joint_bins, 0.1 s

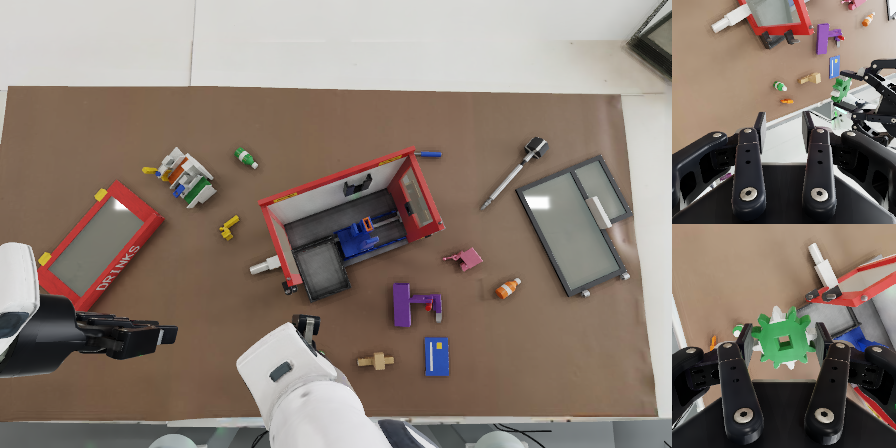R joints 37 -8 15 -108 1 117 -28, 348 73 323, 14 22 -97, 98 -17 11, 52. L joints -19 -25 8 -113 -27 86 -1, 383 236 405, -12 -49 -86, -13 -85 50, 36. Camera 451 20 890, 14 -2 -99, 0 -100 2

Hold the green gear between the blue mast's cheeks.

127 121 126 125 133 129 130 35 126 129 128 128 119 128 129 105
